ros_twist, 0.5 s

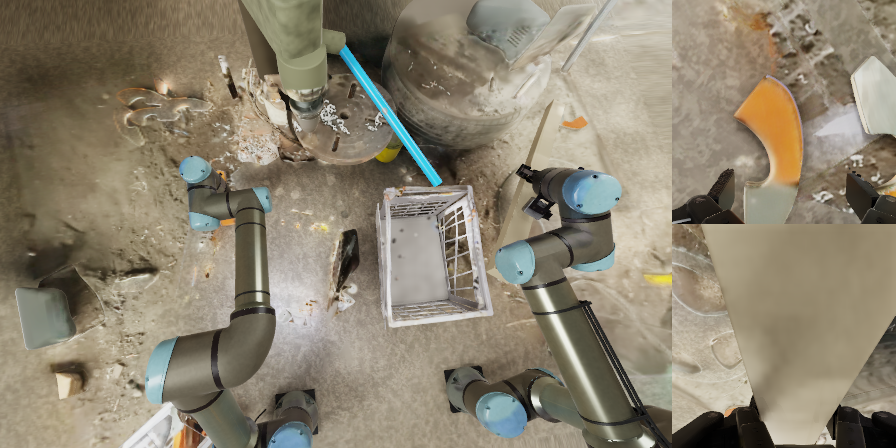R 648 -439 388, 39 -37 -84, 62 79 -6, 49. L 763 481 65, 0 0 -100, 75 66 0, 88. Camera 425 181 1113, 20 -8 -98, -11 -99 6

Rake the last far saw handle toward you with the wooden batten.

right_twist: {linear: {x: -0.022, y: -0.416, z: -0.105}, angular: {x: -0.05, y: 0.14, z: -0.05}}
right_gripper: {position: 0.009}
left_twist: {linear: {x: 0.000, y: 0.000, z: 0.000}, angular: {x: 0.00, y: 0.00, z: 0.00}}
left_gripper: {position: 0.088}
